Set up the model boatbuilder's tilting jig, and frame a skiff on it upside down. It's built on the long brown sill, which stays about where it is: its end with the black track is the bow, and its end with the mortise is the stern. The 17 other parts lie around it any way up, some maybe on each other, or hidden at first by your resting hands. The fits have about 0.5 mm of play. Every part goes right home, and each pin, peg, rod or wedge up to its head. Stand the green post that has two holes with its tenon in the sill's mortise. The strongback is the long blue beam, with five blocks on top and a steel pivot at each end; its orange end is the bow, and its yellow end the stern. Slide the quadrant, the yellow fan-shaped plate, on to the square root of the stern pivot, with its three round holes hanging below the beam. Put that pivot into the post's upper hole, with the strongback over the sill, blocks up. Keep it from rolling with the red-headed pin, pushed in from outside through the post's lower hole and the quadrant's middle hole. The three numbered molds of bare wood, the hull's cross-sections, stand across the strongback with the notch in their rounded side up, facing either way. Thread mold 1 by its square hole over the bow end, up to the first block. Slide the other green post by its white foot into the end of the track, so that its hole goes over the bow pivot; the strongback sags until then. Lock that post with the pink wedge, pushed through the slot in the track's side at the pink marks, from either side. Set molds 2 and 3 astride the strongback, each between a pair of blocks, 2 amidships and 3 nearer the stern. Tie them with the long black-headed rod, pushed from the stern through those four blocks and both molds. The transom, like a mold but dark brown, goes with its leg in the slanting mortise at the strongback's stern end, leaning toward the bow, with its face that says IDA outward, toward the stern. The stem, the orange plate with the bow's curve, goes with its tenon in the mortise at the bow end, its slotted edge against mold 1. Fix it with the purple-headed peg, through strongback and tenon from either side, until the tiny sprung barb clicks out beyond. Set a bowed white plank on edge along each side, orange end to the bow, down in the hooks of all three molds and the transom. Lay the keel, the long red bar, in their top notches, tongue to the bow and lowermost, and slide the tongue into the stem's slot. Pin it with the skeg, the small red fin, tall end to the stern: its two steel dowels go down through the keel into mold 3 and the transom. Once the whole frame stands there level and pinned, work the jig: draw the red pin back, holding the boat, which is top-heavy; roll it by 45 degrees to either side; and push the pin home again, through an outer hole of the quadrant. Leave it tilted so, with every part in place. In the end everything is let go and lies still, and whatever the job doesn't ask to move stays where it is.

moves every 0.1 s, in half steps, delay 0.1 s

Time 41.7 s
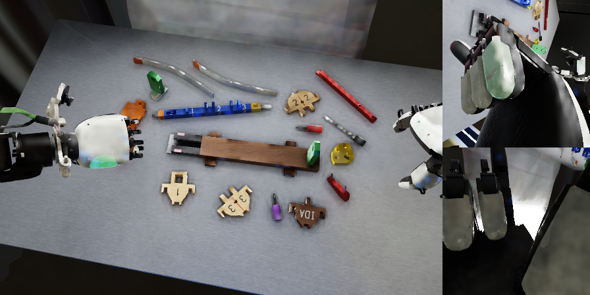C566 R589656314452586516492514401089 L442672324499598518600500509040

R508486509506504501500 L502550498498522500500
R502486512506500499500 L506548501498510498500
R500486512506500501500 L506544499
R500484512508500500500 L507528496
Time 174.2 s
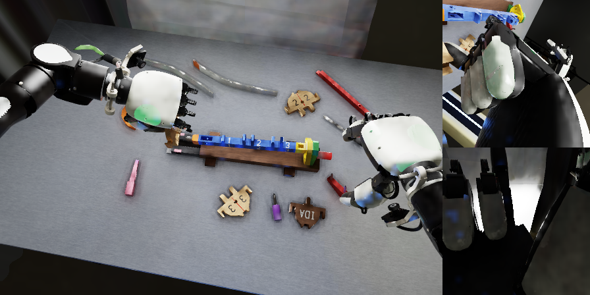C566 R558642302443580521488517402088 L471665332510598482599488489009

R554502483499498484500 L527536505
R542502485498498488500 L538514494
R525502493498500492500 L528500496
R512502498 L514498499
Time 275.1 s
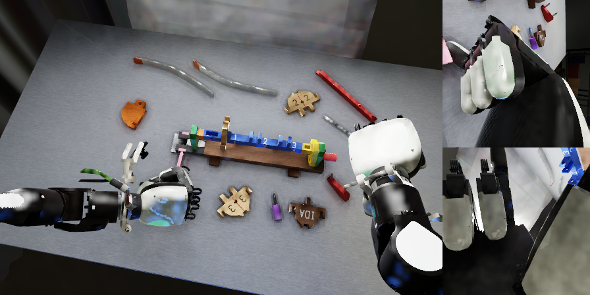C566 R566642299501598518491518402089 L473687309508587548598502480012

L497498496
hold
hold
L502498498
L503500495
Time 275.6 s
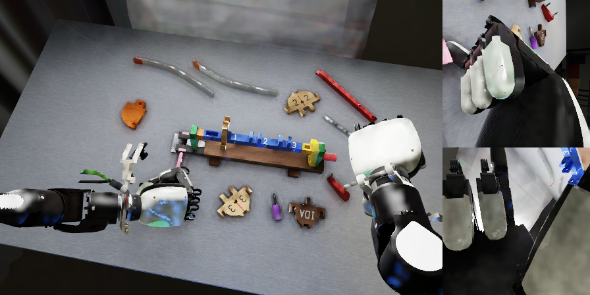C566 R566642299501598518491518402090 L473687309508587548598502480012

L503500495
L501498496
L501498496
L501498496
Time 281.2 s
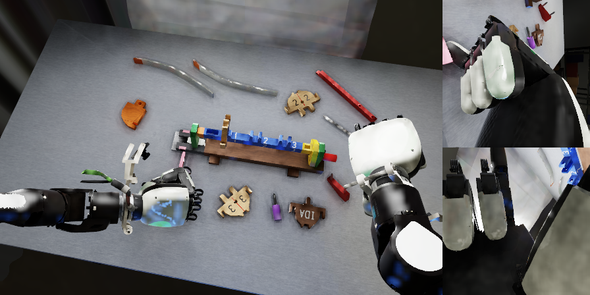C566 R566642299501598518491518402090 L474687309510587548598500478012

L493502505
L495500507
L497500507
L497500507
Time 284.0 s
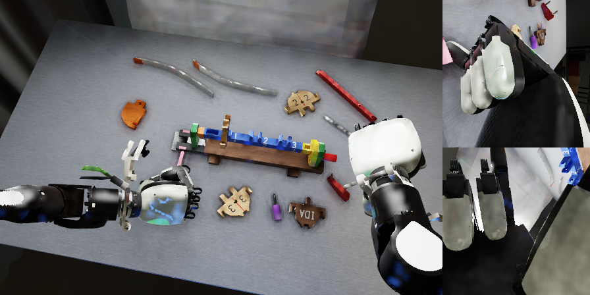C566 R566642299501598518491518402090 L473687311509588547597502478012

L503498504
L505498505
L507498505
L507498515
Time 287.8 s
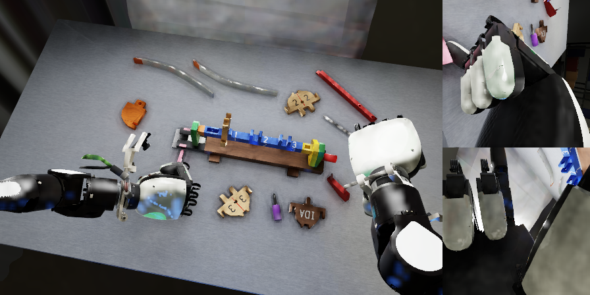C566 R566642299501598518491518402090 L472687311509591541596503474012

hold
L499500504
L499500504
hold
L498502502
L499504504502498500491
L499504506
L501502504
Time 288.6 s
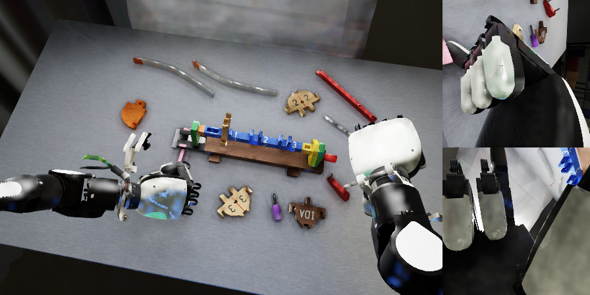C566 R566642299501598518491518402090 L473687312509590542597502474012

L501502504
L499502506
L500502508
L500502510
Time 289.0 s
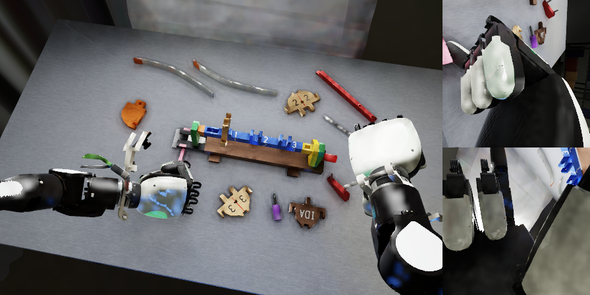C566 R566642299501598518491518402090 L473687313509590542597502474012

L502502520
L504500528
L502500522
L500502512
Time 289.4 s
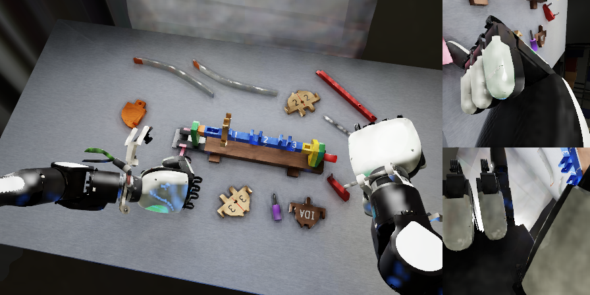C566 R566642299501598518491518402090 L473687315509591541597502474012

L501502506
L499502506
L499502506
L499502506
L499502506
L499502506
L499502506
L499502504
L501502504
L501502506
L499502506
L501502514
L502502522
L504500530
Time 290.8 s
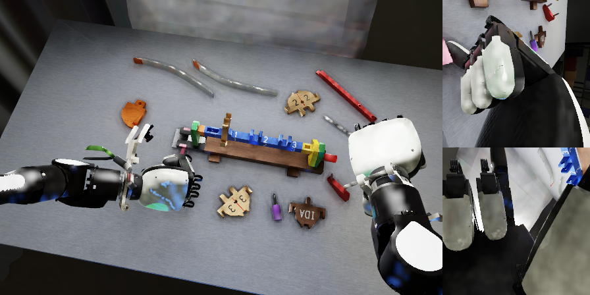C566 R566642299501598518491518402090 L474687316510591540596502473012

L505502534
L505500536
L505502536
L505502536
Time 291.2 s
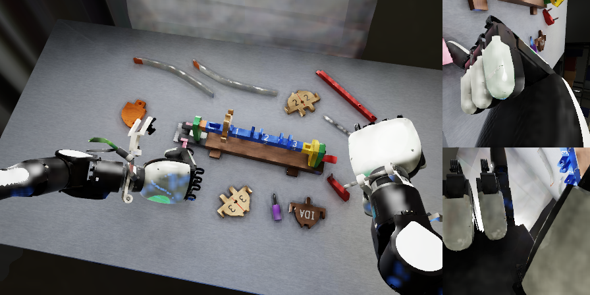C566 R566642299501598518491518402090 L475687321510591540596501473012

L505502536
L505502536
L505502536
L501502526
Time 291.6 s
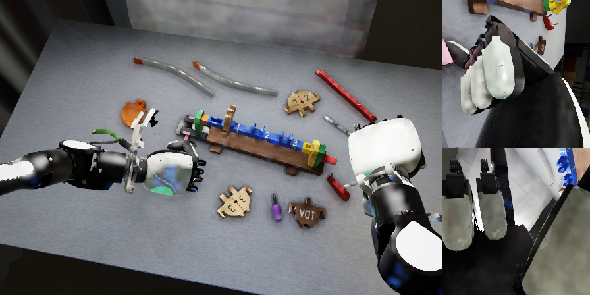C566 R566642299501598518491518402090 L475687324510591540596501473012

L500500500500500500491
L500500500
hold
hold
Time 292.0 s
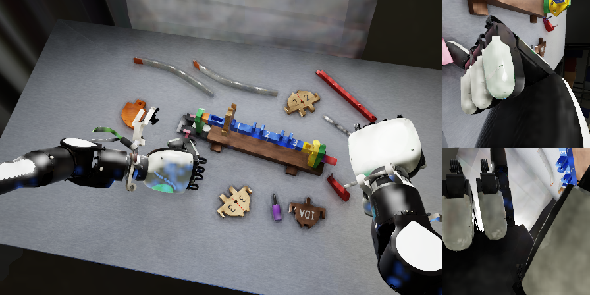C566 R566642299501598518491518402090 L475687324510591540596502473012

hold
L497500496
L496500493
L496500489
L495498487
L494500483
L496500478
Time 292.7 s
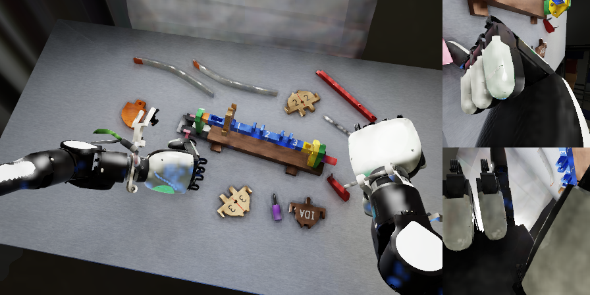C566 R566642299501598518491518402090 L475687324509590542597502474012

L495500475
L495500475
L496500478
L496500480
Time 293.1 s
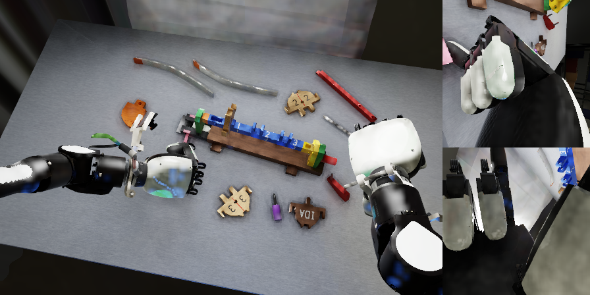C566 R566642299501598518491518402090 L475687321510590542596502473012

L496500482
L496500489
L496500493
L497500495
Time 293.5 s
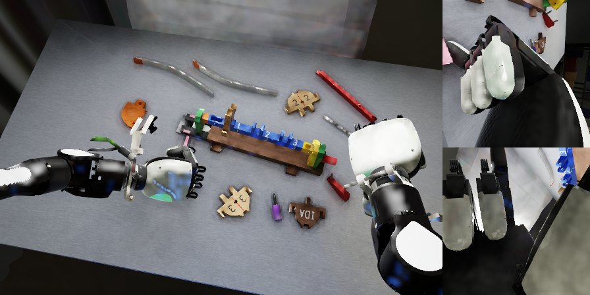C566 R566642299501598518491518402090 L475687320510591541596501473012

L497500495
L497500495
L497500495
L497500496
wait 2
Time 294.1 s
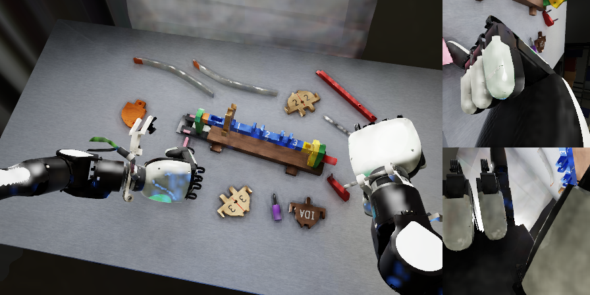C566 R566642299501599517492517402090 L474687319510591540596502473012

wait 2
R487496505496494503496 L499484496
R471492508493488504500 L498466492
R446484515489478506488 L510442488511506494491
R428480518485470509490 L522426485520512488491
R409474522482462514479 L547422470529522480491
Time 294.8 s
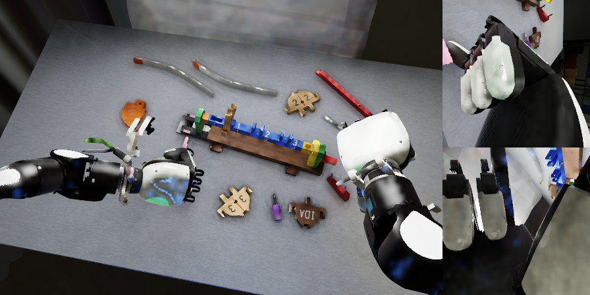C566 R557640301498600507509507401079 L477677316517586548594501466012

R398470522480458514483 L567418460538528474491
R390466522479456518473 L578424452537528472491
R386466521479452518481 L581430447535526471491
R388466520481452518472 L576440452531522471491
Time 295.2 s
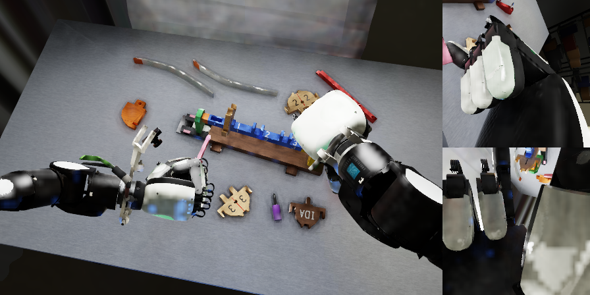C566 R537634305491599490541495409049 L491662308541564564585497448012

R387468519479452518481 L569448458527520474491
R395474515481456518480 L558458464524516477491
R401478514481458518488 L551462467520514480491
R420492508482464514493 L540472474515510483491
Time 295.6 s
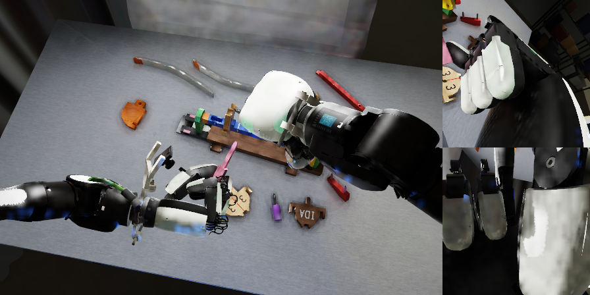C566 R520630307488597477566490426026 L500655302555548569579496439012

R434502505484470511500 L533476481511508485491
R457518498489478508500 L520486490507504493491
R475532495489488506500 L510492498
R490538492492494502500 L504494499
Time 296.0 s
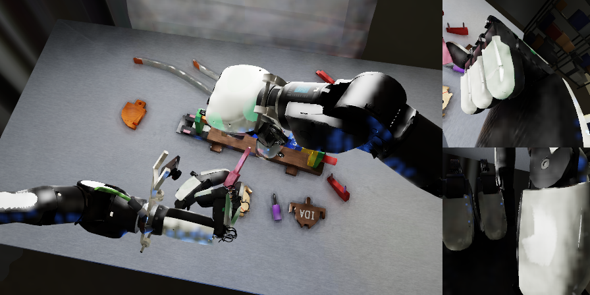C566 R510632307487594467579490439025 L504653299560541569577495436012

R497538495 L504496501
R497522496 L504496501
R500508498 L502496502
L502496502
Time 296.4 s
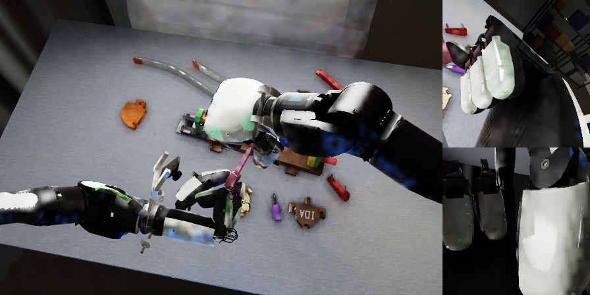C566 R510637307487593466579488439025 L504652299560540569577495436012

hold
hold
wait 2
R498512498501502504500
R497522496501502506500
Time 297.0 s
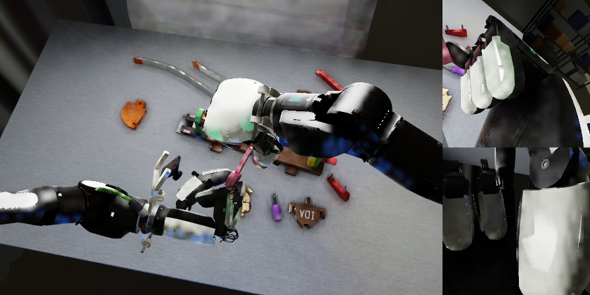C566 R509638307485593467579491439025 L504652299560540569577495436012

R499530494
R501530494
R499524496
R499520496
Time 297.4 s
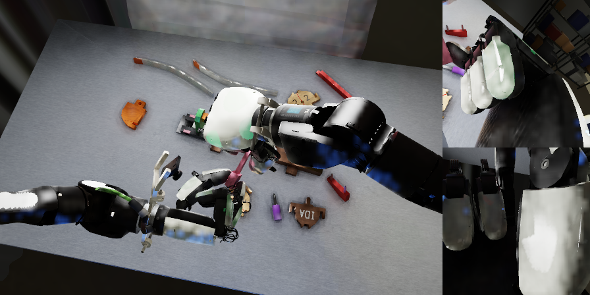C566 R509643306485593467579491439025 L504652299560540569577495436012

R501514496
R501512496
R502506498
hold
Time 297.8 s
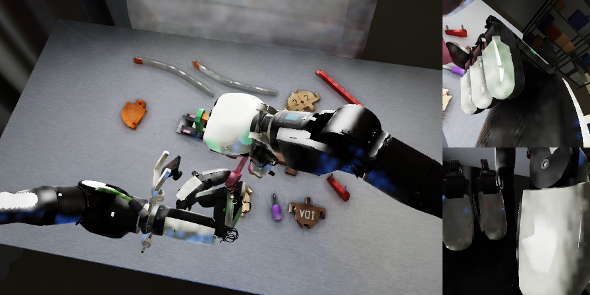C566 R509644305485593467579491439025 L504652299560540569577495436012

hold
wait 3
R500502500500500500477
R500502500500500500477
R500500500500500500488
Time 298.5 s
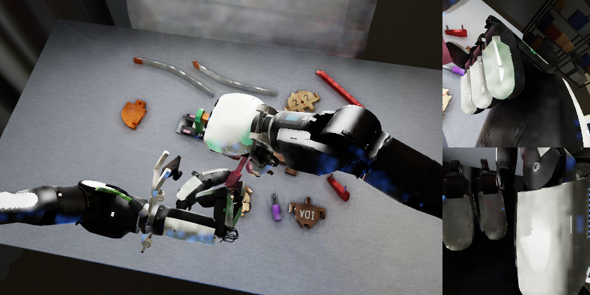C566 R509645305485593467579491439005 L504652299560540569577495436012

hold
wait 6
L500502500498500500518
L500500500498500500518
L500500500500500500513
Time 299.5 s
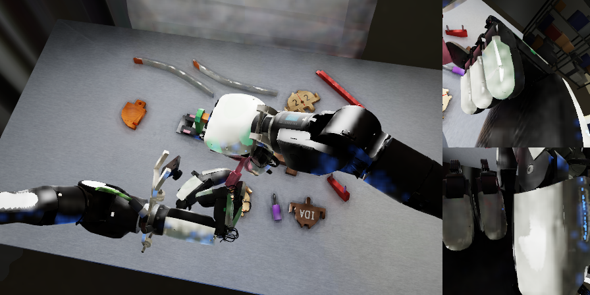C566 R509645305485593467579491439005 L504652299560540569577494436017

L500500500500500500508
L500502500500500500506
L498500500500500500505
L500500500500500500505
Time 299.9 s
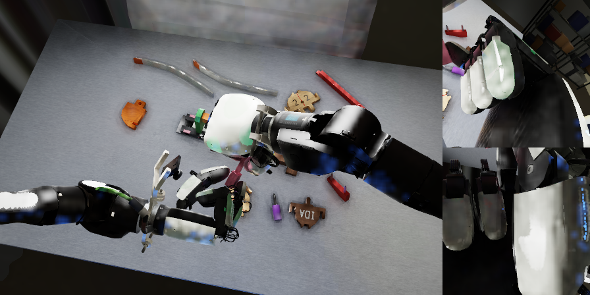C566 R509644305485593466578490438005 L504652299560540569577494436021

L500500500500500500505
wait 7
R498482500494506501499
R496466503488510500499
R499450515483518497499
R500444522478526494499
R509460543480534482499 L491486496
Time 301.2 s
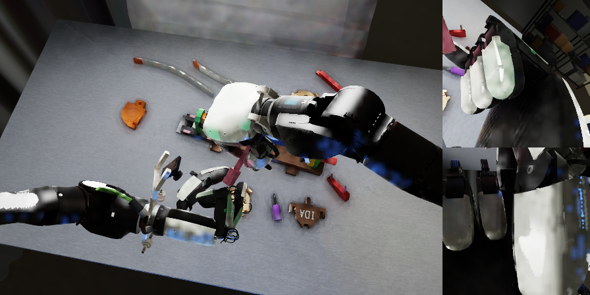C566 R509636307480587455567479429005 L504652299560540569577494436021

R514480558478542472499 L485470489
R517504566481544467499 L480462490491490498507
R517520566485542464499 L475462497481480496507
R516524558487538466499 L472472512466466495512
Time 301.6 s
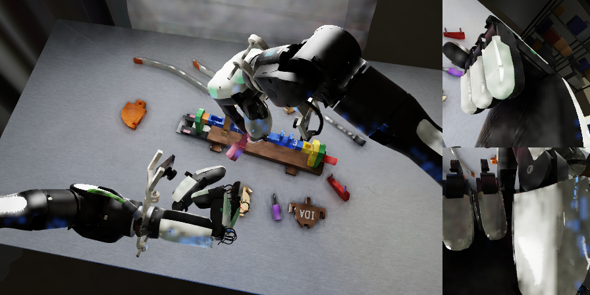C566 R512636317483585450540460418005 L501646298556544570581489442023

R516528550490534469499 L472482524458458494511
R512526540493528475499 L473494538456452493514
R511522535494526479499 L473502546455450491512
R507516525494520483499 L474510554455450489515
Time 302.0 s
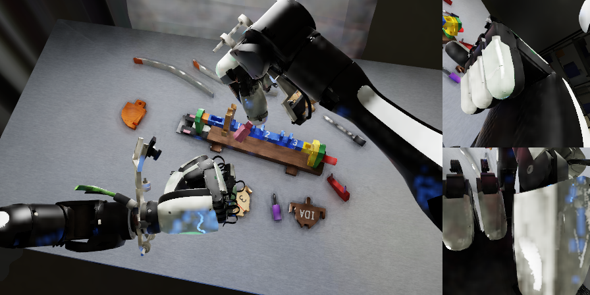C566 R516641326488585448512449415005 L495645307533566567594469484033

R506512519497516486499 L477516556455450489513
R502508510499508494499 L477522560455450489516
R501504504 L478524562454450487513
L480528561456454484515
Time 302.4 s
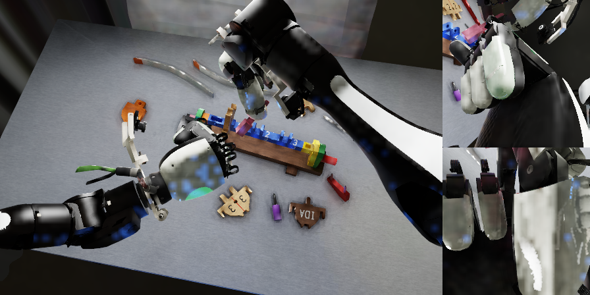C566 R516642328489585448506448415005 L488650320517584552588464530045

L480528563458454484513
L482530561460456486515
L485530558460460484512
L486532554460462484513
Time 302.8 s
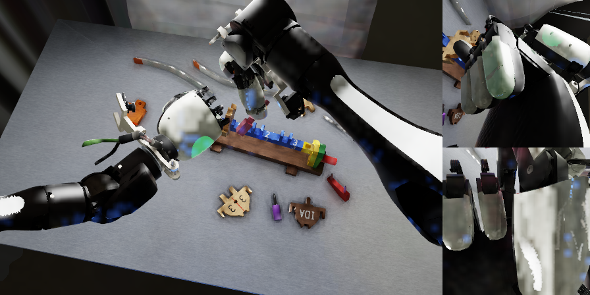C566 R516642328488585448506448415005 L483657332512594531570470565056

L486532552462464485511
L489534547464466483509
L491536545464466483506
L492538540464468485505
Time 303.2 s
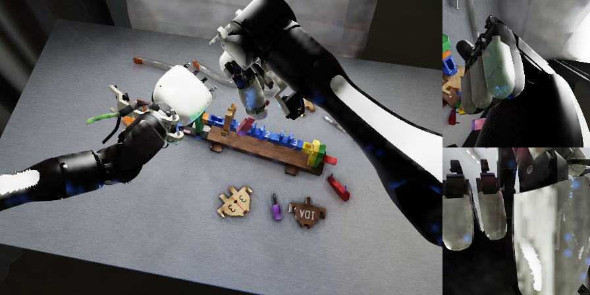C566 R516642328488585448506448415005 L478665341517598509548484586061

L497538537466470484505
L502538528471474486500
L504536522473476487500
L507538513484486493500
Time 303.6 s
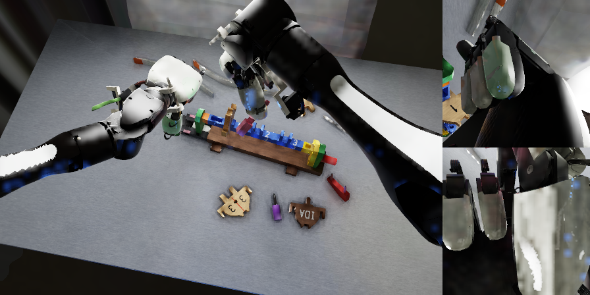C566 R516642328488585448506448415005 L477672346525597493531499595062

L512540508493494495500
L508540498
L507536495
L504522497
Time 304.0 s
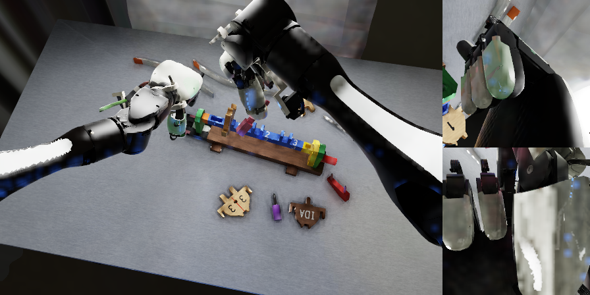C566 R516642328488585448506448415005 L478678346527596492529500596062

L502510500
hold
hold
hold
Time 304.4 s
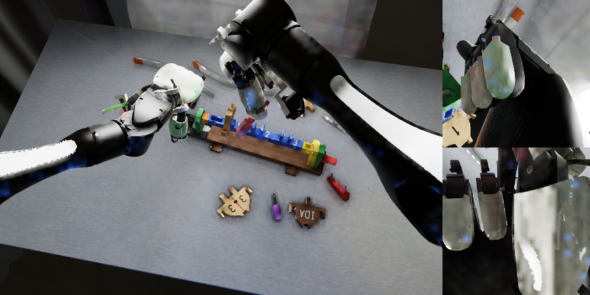C566 R516642328488585448506448415005 L479679346527596491530500596062

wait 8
L500510498
L500516498
L500516498
L502514498
L502514500
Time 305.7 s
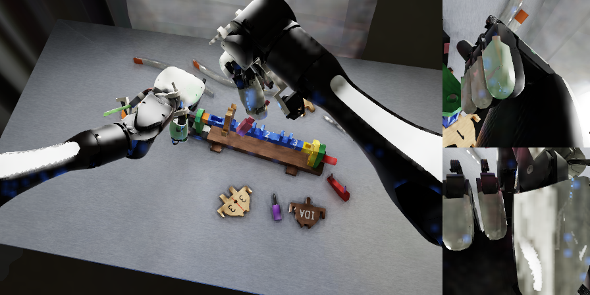C566 R516642328488585448506448415005 L479682346527596491530500595062

L502514500
L502514500
L500512500
L500510500
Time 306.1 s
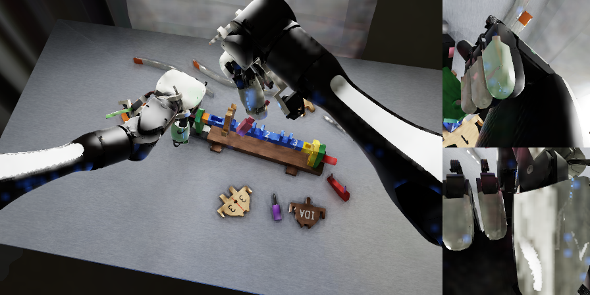C566 R516642328488585448506448415005 L479684345527596491530500595062

L500506500
L500502500500500502460
L500500500500500502460
L502500502502500500460
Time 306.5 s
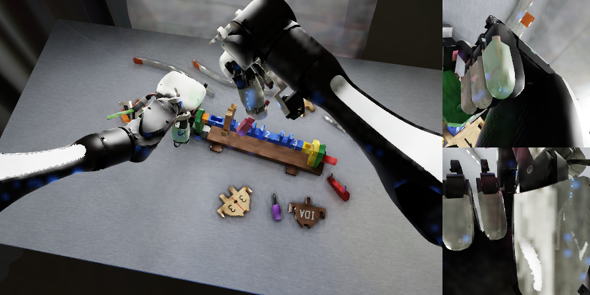C566 R516642328488585448506448415005 L479685346526596491530501595046

L500498502502500498460
L500500500500500500460
L500500500500500500460
hold
